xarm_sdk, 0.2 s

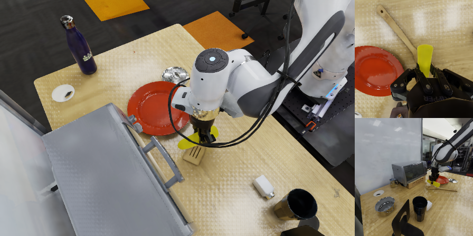R 605 -30 68, 0 3 -100, 15 99 3, 38. Camera 853 214 747, -28 -44 -85, -84 54 0
arm.set_servo_cartesian([604.6, -30.1, 67.7, 178.2, -0.2, 171.6])
arm.set_gripper_position(361)

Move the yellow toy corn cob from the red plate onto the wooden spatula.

arm.set_servo_cartesian([601.2, -29.7, 59.0, 179.9, 0.1, 170.6])
arm.set_gripper_position(0)
